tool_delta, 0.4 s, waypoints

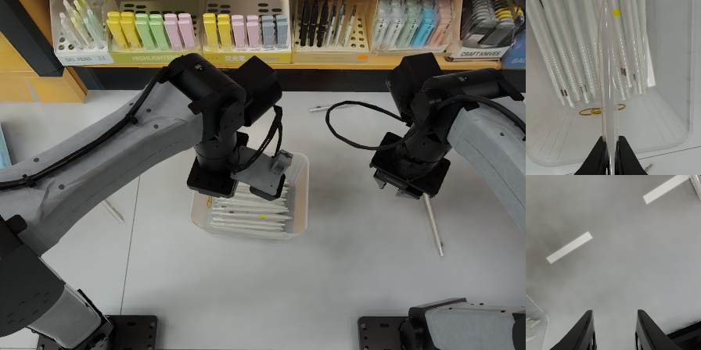R 221 585 236, 0 100 -2, 86 -1 -52, 27. L -62 574 237, -1 100 -1, -25 -1 -97, 7. Camera 727, 1 92 40, 100 -1 0

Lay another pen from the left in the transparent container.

R538581521503501617515 L537496512500501480493
